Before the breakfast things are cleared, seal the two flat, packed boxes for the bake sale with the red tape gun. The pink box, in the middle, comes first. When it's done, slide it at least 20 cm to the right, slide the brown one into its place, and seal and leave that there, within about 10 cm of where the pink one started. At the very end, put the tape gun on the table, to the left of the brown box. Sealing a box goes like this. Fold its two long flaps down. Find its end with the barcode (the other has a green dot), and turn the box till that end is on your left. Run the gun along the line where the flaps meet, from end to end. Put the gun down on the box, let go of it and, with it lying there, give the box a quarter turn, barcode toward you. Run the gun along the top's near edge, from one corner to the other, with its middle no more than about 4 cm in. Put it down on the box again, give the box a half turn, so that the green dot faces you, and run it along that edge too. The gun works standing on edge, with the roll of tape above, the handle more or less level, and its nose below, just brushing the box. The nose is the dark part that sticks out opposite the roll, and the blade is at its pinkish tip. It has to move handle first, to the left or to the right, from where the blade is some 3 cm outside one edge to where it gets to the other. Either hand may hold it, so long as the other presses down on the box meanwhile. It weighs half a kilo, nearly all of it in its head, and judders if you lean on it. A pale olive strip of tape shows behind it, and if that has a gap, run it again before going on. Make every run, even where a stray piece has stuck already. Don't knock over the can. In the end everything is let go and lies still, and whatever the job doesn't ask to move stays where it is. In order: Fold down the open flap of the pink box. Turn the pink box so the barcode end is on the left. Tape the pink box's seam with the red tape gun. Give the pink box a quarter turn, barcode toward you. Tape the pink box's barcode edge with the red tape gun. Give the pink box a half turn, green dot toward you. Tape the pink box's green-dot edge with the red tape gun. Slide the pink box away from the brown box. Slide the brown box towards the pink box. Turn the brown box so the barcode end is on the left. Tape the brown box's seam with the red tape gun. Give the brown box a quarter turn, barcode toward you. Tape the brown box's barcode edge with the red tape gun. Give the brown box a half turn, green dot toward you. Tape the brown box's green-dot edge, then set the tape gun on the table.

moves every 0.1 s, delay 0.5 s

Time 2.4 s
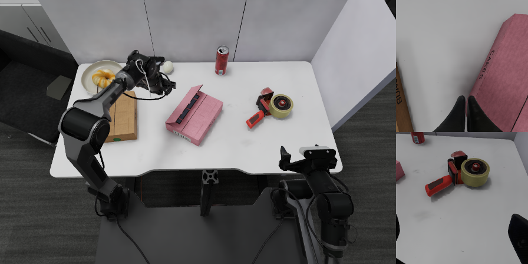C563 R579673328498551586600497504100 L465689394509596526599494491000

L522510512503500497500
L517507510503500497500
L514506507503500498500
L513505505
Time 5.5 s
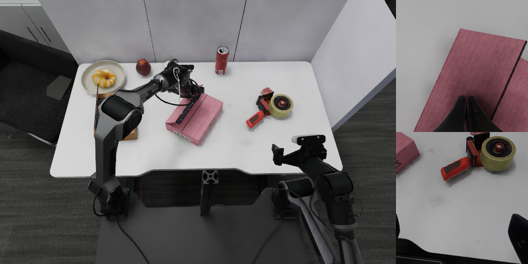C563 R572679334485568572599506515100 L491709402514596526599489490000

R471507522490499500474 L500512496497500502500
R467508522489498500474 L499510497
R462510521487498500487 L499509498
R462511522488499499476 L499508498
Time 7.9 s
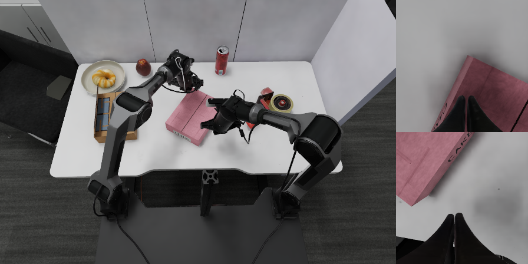C563 R516706358485598513598513513000 L488712413508598518599493492000

R492507504 L492497504
R492507503 L492496504499500499500
R492506503500500501500 L492496505
R494504503 L494494504
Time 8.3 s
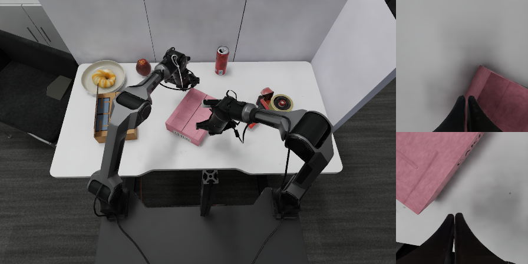C563 R512710359486598511598513512000 L485713416508598518599494492000

R495502503 L496492502
R496500503 L497491501
R496499503 L498490501
R496499503 L498491500
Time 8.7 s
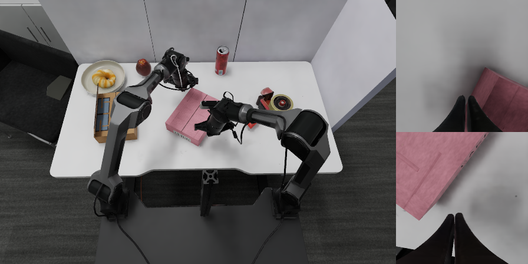C563 R511712359486598511598513512000 L483715417507598516599494492000

R496499503 L498493500
R497499502 L499494500
R498499501 L500495501
L500497500
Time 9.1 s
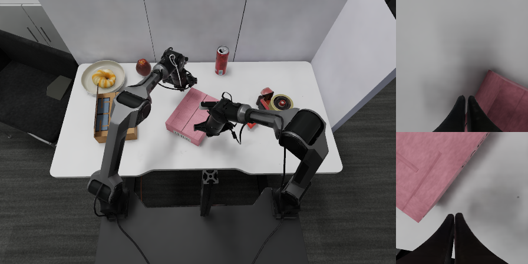C563 R511713359486598511599513511000 L482716418508598516599494492000

hold
hold
hold
hold
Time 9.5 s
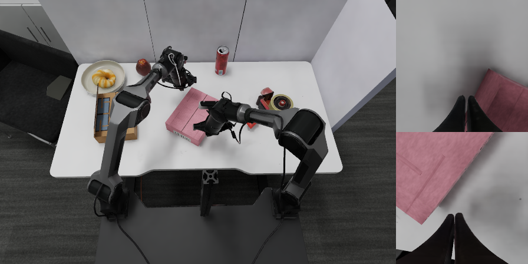C563 R510713360485598511598514511000 L482715418508598516599493492000

hold
hold
hold
hold
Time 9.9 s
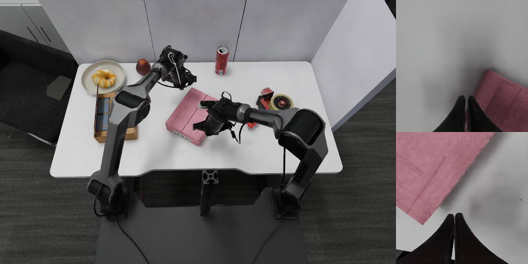C563 R509713360485598511598514511000 L482714418508598516599493492000

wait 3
R501510500498500497500 L500509501498500500500
R502520500496499494500 L500519502
R501527500495499492500 L500527501497500500500
R501530499495499491500 L501533500497500500500
R496521502496499493500 L508527495497500500500
R492512506498499495500 L513519492
R490504505499498497500 L515510496
R489501501499498497500 L518506499501500500500
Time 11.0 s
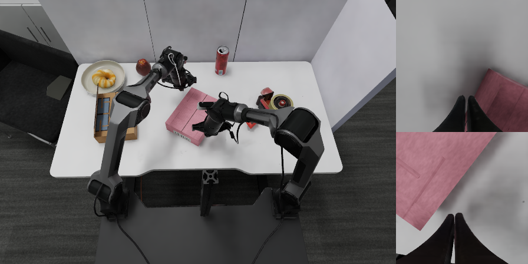C563 R509717360488599509599511511000 L482716418508599515599493492000

R485500498500497498500 L521505503502500498500
R481500497500497499500 L524505503502501497500
R477500497501497500500 L531507501501502495500
R474499498502497501500 L537508498500502493500
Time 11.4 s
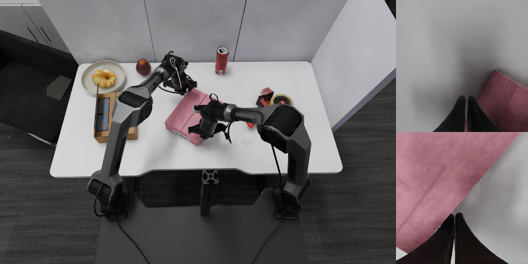C563 R506723361493600505599507511000 L483723417509599513599492492000

R472499500505497503500 L542509492498503491500
R472499502506497504500 L545510486496503490500
R474499505508497506500 L544511481494504491500
R477498508508497507500 L540511479493504492500
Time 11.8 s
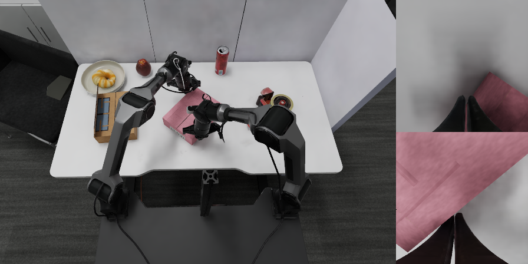C563 R500724360494600504599506514000 L487722419511598516599490492000

R482497508508497506500 L532512479493504494500
R486497508507497506500 L525512479493504496500
R489498508507498506500 L521512480494504498500
R491498507506498505500 L519512481495504499500
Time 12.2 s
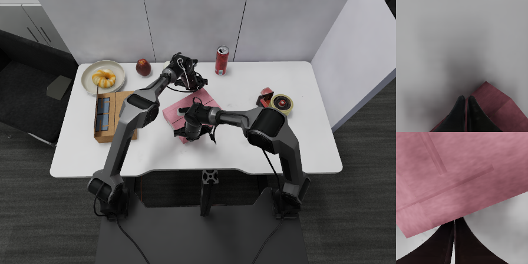C563 R491724359491599506598508517000 L498722420521596517598481491000

R494499506505499504500 L517512481495504499500
R497499505504499502500 L513513483495504500500
R498499505504499502500 L512514483495503500500
R498499505504498502500 L511514482494503501500
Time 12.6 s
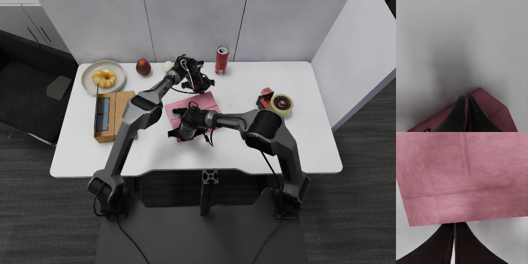C563 R485724359483598512597514520000 L506722417529595514596472490000

R497499505504498503500 L512514481494504501500
R497499505504498503500 L512514480494504501500
R499499505504499502500 L510514482494503501500
R501499505503499501500 L508514484495503502500
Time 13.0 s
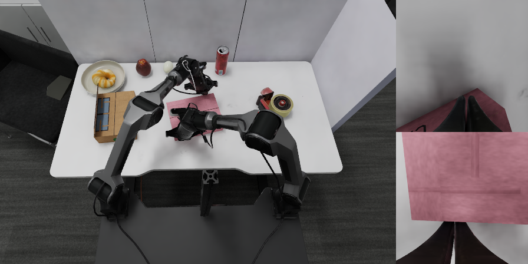C563 R482724360479596516596518521000 L509721416532594513595470489000

R502499504 L506514485495503502500
R502498504 L506514485495503502500
R503498504 L505514486495503502500
R503499504 L505514486495503502500
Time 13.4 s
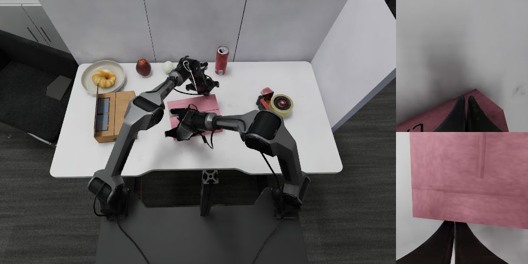C563 R480724361476595518595520522000 L511721414533594512594468488000

R502498503 L504514487496503502500
R502498503 L503512489496502502500
R502498502 L501511491496501502500
R501498502 L499510493497501502500
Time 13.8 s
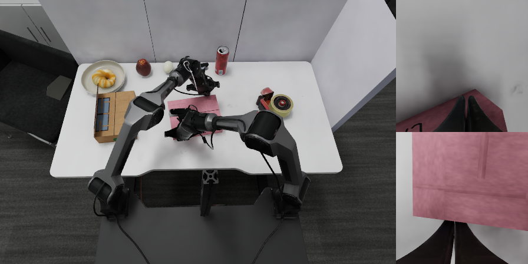C563 R480724361475595518595521523000 L512721414534594511594468488000

R501498502 L498509493497501502500
R500499502 L498507494497500502500
R500499502 L498507495498500502500
R500499502 L498507495
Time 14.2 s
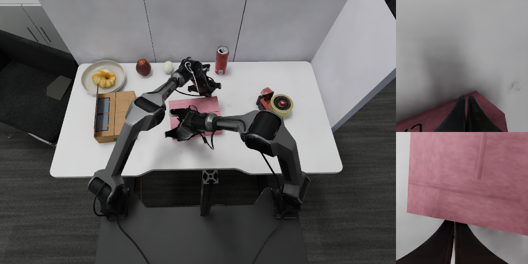C563 R481724361475595519595520524000 L513722413534594510594467487000

L498506495
L498506495
L498506495
L499505496
L499505496
L499505496
L498506495
L498506495
L498495501499500501500
L498483508500500500500
L498471514504497497500
L497459521508493493500
R500501498 L498458524510492492500
R500489491 L498453527513487489500
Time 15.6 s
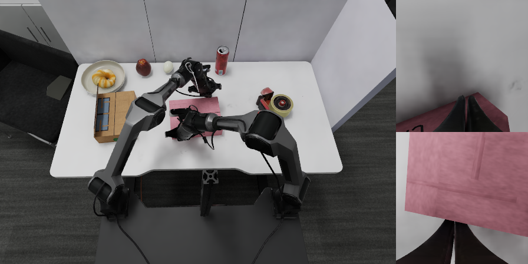C563 R481724361475595519595520524000 L514722412534594509594468487000

R500478483 L498448530516482485500
R506469478500496498500 L496445532519478482500
R513467474501493495500 L494442532520477481500
R512481476500493494500 L495448531518482485500
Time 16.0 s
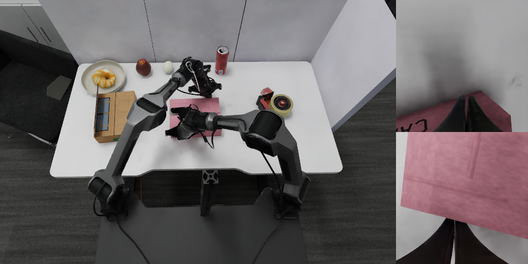C563 R481724362475595520595521523000 L513722411533594506594468488000

R520494484501488491500 L491449527518482485500
R528503491502483488500 L487448523518480484500
R535506494503479486500 L483446518519478481500
R538506499504478486500 L481444516519477480500
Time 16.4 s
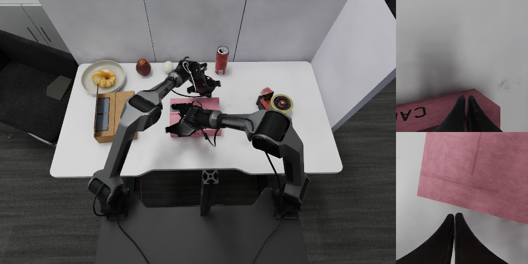C563 R482715362473594522595521524000 L513717411538591516592461499000

R538506499503478486500 L478445511519476480500
R538505499503477486500 L475446508519476480500
R538505499503477486514 L472450502518476480500
R538505499503477487509 L469452499517476481500
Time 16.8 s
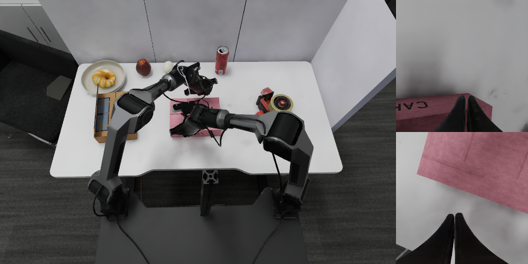C563 R488710360477595522592513538000 L510713411542586529587453512000

R537505499503478487512 L468457495514475482500
R535505499503478487506 L468462493512475483500
R524505497502484491500 L476463501511481487500
R523505497501485491508 L477467500509482489500
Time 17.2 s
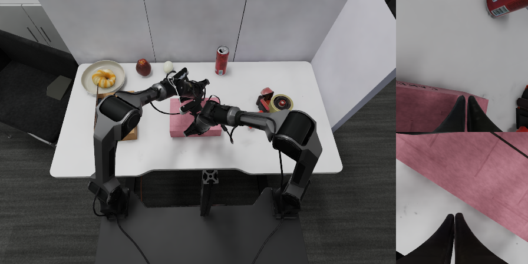C563 R500709363484596523581499559002 L503708406545576546576440526000

R524505498502484491508 L475470495507481489500
R520505498501485492500 L477472497507483491500
R520505498501485492509 L473473496507482491500
R520505499502485492509 L470473494508481492500
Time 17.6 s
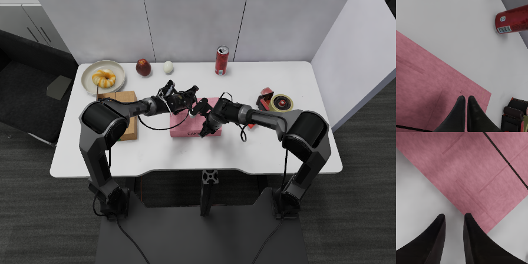C563 R512709366490596526564486576016 L495706397543569558560430540000

R520505499502485492500 L469473493507481492500
R520505500502485493509 L468474492507480492500
R520505500501485493508 L466475490507480492500
R519505500501485493500 L465477489508480492500
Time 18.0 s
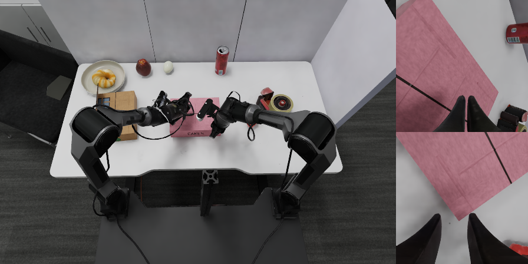C563 R520709367494596527550479584025 L489707388538569561548429551000

R520505500502485492509 L465479488507480492500
R520505500502484492509 L465480487507479492500
R521504500502484492500 L465481486507479493500
R523504500502483491509 L465483485507479493500
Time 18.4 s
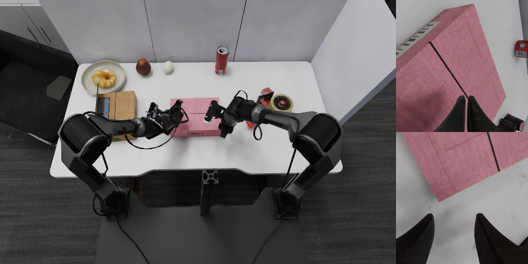C563 R528709370498595530534473590038 L482708379531570564536429560000

R525505500502483491509 L465484484506479493500
R520505500501485492500 L471483491507482494500
R522506502502483492500 L474483494506484494500
R525506504502481490500 L476483495506485495500
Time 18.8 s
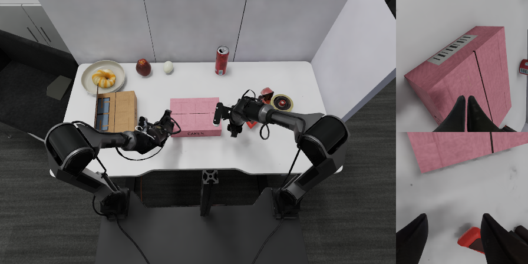C563 R536709372501595533517468593048 L472709368523570567523429567000

R527508507503479489500 L482482502507488495500
R526509509503478488500 L487481508508491496500
R525511511503477489500 L492480513508493497500
R524511512502477489500 L495480514508494497500
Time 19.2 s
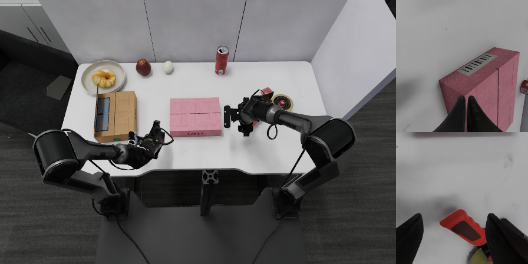C563 R545709374504593536497464593057 L464710358515571569509430571000

R514510507501484493500 L495480514508495498500
R511512505500486493500 L495480515508495498500
R510515504499487493500 L496483513507496498500
R511516504498487493500 L498489509505497498500
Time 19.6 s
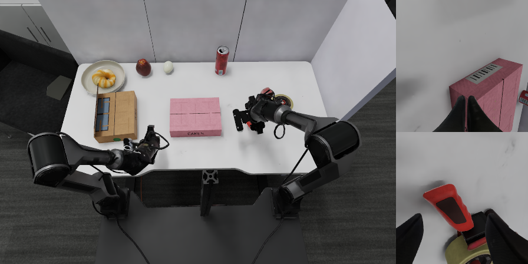C563 R555710378507591541473462588057 L460711354511572569503430572000

R506514501498489495500 L499493505503498499500
R502516500498492497500 L501496503
R499517499498495498500 L501498502
R499518498497496499500
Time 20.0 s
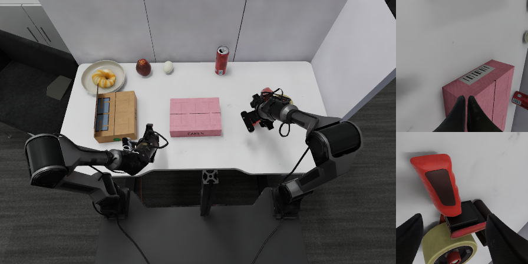C563 R562710383507588547454461580057 L459708356510569572501428569000

R499517498497497500500
R498517497497498500500
R498517497497497499500
R498516497497498499500
